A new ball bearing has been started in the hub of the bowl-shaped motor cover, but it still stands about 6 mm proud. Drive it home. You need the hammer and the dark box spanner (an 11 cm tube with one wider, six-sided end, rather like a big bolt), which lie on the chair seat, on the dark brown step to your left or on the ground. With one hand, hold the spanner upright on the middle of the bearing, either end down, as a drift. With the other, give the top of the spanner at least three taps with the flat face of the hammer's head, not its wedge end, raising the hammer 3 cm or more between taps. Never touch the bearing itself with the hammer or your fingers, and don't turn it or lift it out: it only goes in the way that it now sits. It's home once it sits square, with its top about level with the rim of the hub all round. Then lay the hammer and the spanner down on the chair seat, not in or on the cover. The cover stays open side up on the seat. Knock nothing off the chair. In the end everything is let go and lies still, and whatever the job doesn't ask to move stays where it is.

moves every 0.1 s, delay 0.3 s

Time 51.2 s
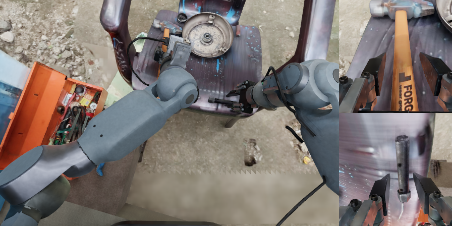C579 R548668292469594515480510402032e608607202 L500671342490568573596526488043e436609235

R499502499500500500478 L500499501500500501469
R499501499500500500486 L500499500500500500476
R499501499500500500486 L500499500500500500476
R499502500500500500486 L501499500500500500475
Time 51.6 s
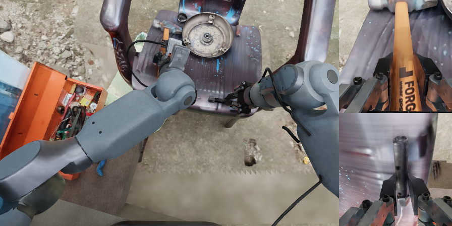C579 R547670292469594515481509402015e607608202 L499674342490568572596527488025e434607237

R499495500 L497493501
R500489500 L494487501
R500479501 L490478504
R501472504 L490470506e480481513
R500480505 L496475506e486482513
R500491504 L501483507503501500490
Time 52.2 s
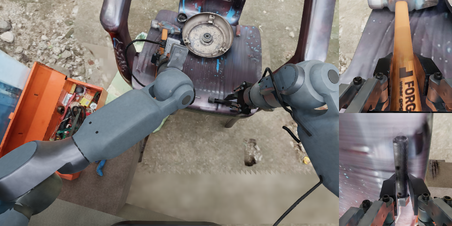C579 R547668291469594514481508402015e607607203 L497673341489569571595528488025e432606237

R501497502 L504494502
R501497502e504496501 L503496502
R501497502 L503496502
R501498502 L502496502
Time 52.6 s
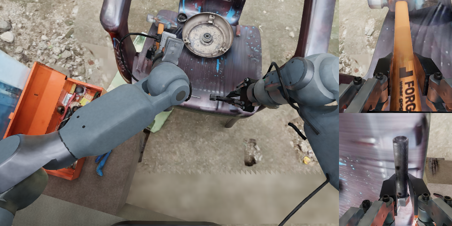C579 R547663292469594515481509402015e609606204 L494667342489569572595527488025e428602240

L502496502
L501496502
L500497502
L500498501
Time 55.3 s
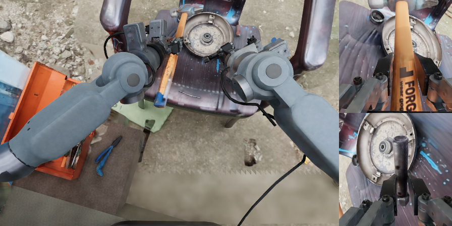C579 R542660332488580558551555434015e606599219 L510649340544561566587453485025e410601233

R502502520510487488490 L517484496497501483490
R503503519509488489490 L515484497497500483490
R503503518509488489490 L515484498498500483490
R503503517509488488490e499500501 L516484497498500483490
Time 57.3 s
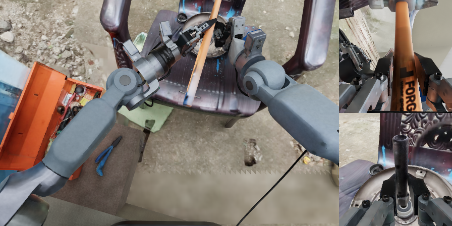C579 R541663363466546582594510533015e605592228 L530628338578499562504400494025e422617220

R502502501 L502497498500500497490
L501498498
R499502500 L501497498
L501497498
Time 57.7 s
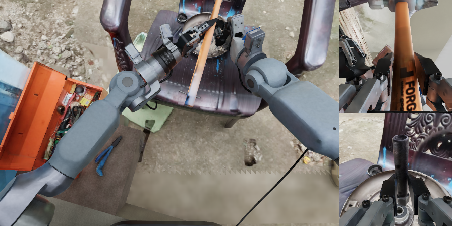C579 R541664365464544582592504539015e604592229 L530629338578494563497400495025e425618219

L501497498
L501496498
L501497499
hold
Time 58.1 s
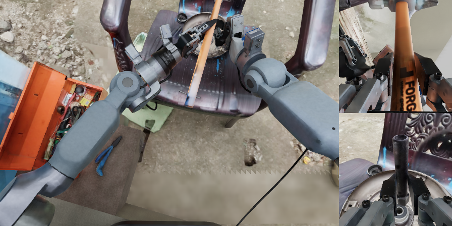C579 R540664365464544582592504539015e603592229 L530629338578494563496400495025e425618219

hold
hold
hold
R499505498500500500509
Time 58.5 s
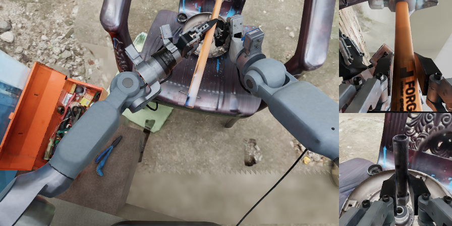C579 R540664365464544582592504538015e603592229 L530628338578494563495400495025e425618219

R498509497
R498508497
R499508498
R499508498
R498510497
R498510497
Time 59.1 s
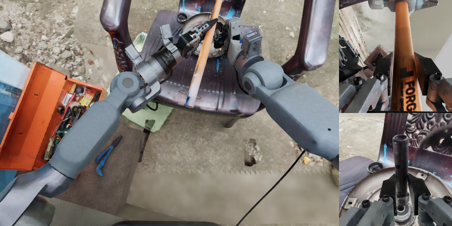C579 R540666364464544582592504538016e602593229 L530628338578493563495400495025e425618219

R498508498
R499507498
R499506498
R499505498
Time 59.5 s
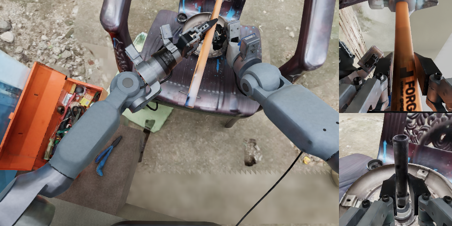C579 R540669364464544582592504538016e601595229 L530628338578493563495400495025e425618219

R499503498
R499502499
R499502499
R499502498
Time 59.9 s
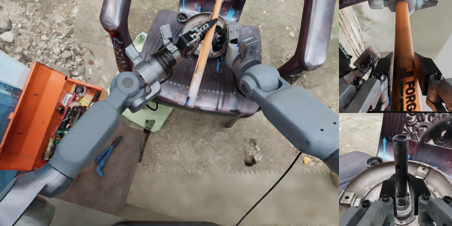C579 R540670364464544582592504538016e600595229 L530628338578493563495400495025e425618219

R499501498
R499501498
hold
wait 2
R501499500 L500502500499500500490
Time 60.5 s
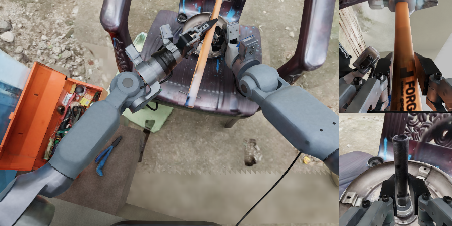C579 R539670364464544582592504538016e600595229 L530628338578493563495400495025e425618219

R501497500 L499504499
R501497498 L498508499497500501490
R501498498 L497511498496500501490
R501500499 L497510498497500501490
R500502499 L498507497
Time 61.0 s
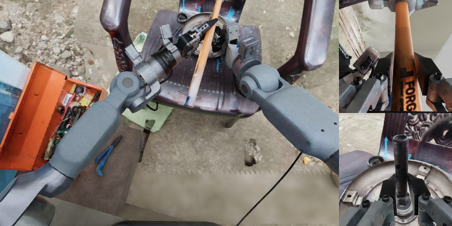C579 R539670363464544582592504539016e601595229 L530628338578494563495400497025e425618219

L499520499494500502490e497498502
L500534500490500504490e500498503
L501539501489500505490
R500502500 L500510500498500501490
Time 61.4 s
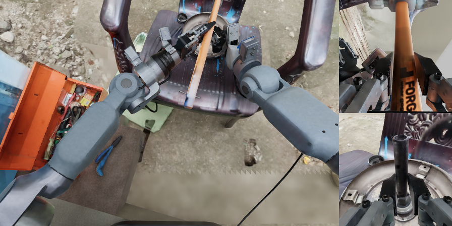C579 R539670362464544582592504539016e601595228 L529632337578497563496400501025e424618218

R500502500 L500484498506501499490
R500502500 L499476498508500498490
R500502500 L499476498507500498490
L501501499499500501490
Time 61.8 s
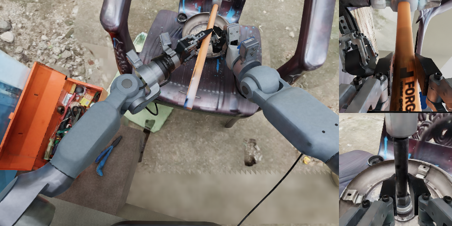C579 R539670362464544582592504539016e601595228 L530640338578505563499401510025e425618219

L501527501492500503490
L501538501489500504490
R500502499 L501512499497500501490
R500503499 L500484498506500499490
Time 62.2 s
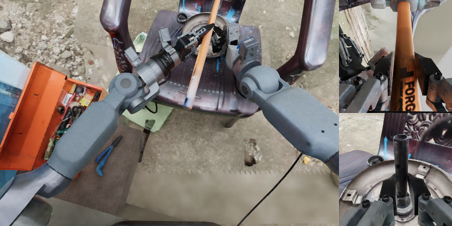C579 R539670363464544582592504538016e601595228 L529635338578501563497400505025e423618219

R500502500 L499475497508500498490
L499476497507500498490
L500503498499500501490
L500527501492500503490
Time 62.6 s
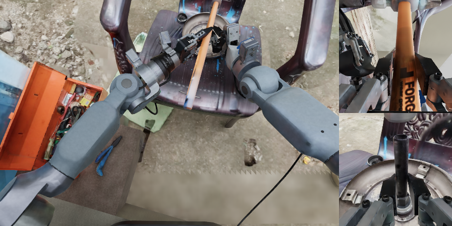C579 R539671363464544582592504538016e601595228 L529637338578502563498400506025e424618219

L501539501489501504490
R500502499 L501513499497500501490
R500503499 L499485499506500499490
L499475497508500498490
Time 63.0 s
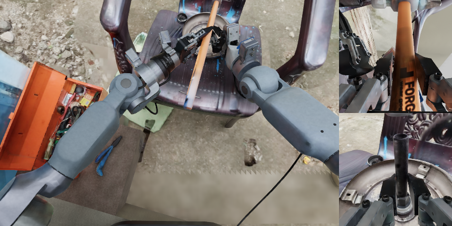C579 R539671363464544582592504538016e601595228 L529639338578505563499400509025e424618219

L500475497507500498490
R499498501 L501501498500500500490
R499498501 L501527500492500503490
R499498501 L501542501488500505490
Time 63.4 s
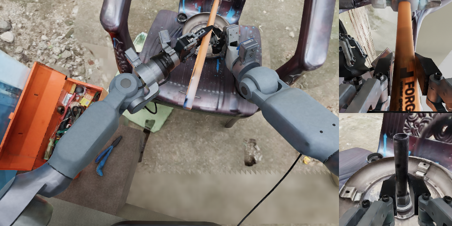C579 R540672362464544582592504538016e601596228 L529635338578501563497400504025e424618219

L500513499497500501490
L500485498505500499490
L499486498505500499490
R500491501 L500482497506500498490
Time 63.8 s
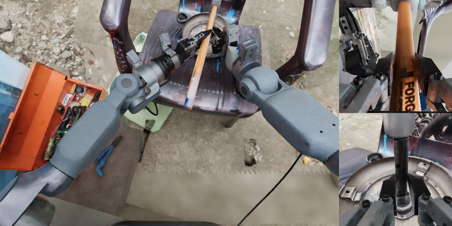C579 R540672362464544582592504538016e601596228 L530641338578507563499401512025e425618219

R500484502 L499476497508500498490e492497501
R500479503 L499472497509500498490e492496502
R501477504 L500474497508500498490
R500484504 L501485498504500499490
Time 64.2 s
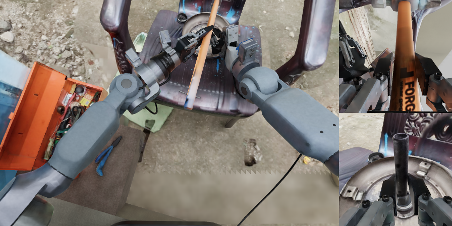C579 R539671362464545582592504539016e601595228 L529635337577500563497400504025e424618219

R501490504 L501496499
R502495503
R502495502
R502495502
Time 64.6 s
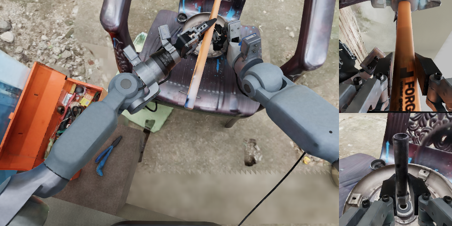C579 R539666362464545582592503539016e604593228 L529627337577493563494400495025e422617219

R502495502
R502496502
R501497502
hold
hold
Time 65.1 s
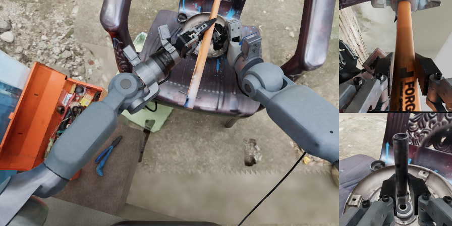C579 R539666362464545582592504539016e604593228 L529627337577493563495400496025e422617219

hold
hold
R501500498498502502490 L497503500501500502490
R501499495497504503490 L495505501501500505490
R501497490495508506490 L491510503501499510490
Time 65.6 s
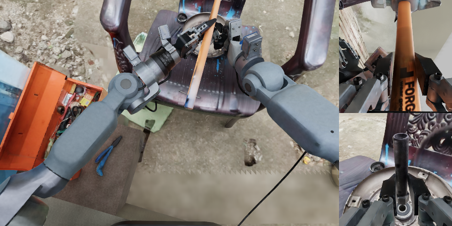C579 R539665363464544582592504539016e604593228 L529627337577493563495400495025e421617219

R501499485492510508490 L489512503501499513490
R500497482491512510490 L488513503501499514490
R500495482491513510490 L487514503501499515490
R499496481491513511490 L487514503502499516490
